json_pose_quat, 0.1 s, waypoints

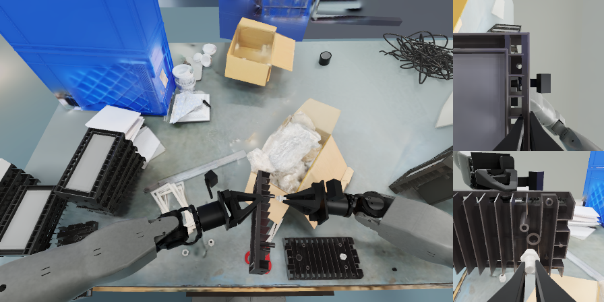R 373 -95 245, 9 100 0, 100 -9 0, 10. L 351 -6 301, 36 -93 -1, 1 -1 100, 5. Base. Head 0 58. Camera 160 62 819, 53 1 -85, 2 -100 0
{"right": {"position": [0.373, -0.095, 0.245], "rotation": [0.477, -0.521, -0.479, -0.521], "gripper": 0.010}, "left": {"position": [0.351, -0.006, 0.301], "rotation": [0.690, 0.700, 0.131, 0.127], "gripper": 0.005}, "base": [0.000, 0.000, 0.000], "head": [0.000, 1.016]}

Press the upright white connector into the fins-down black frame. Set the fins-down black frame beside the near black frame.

{"right": {"position": [0.377, -0.085, 0.243], "rotation": [0.476, -0.526, -0.478, -0.518], "gripper": 0.000}, "left": {"position": [0.351, -0.006, 0.300], "rotation": [0.686, 0.704, 0.134, 0.127], "gripper": 0.000}}
